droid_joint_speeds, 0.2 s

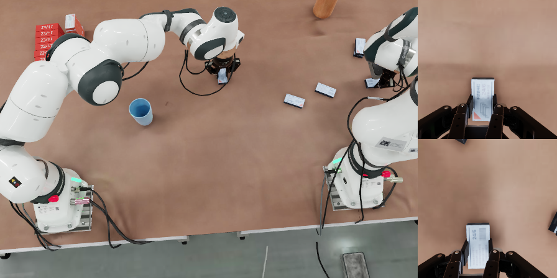R joints -17 11 -8 -159 11 170 -126, 336 -704 16, 0 0 -100, 100 1 0, 35. L joints -49 56 -10 -73 11 127 -64, 419 -90 16, 0 0 -100, 4 -100 0, 35. Camera -277 4 1184, 34 -2 -94, -8 -100 -1

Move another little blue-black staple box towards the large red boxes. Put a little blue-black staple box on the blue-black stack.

[0.15, -0.24, -0.16, -0.07, -0.20, -0.17, 0.19, 1.00, 0.03, -0.14, -0.01, -0.11, -0.01, -0.03, 0.01, 1.00]
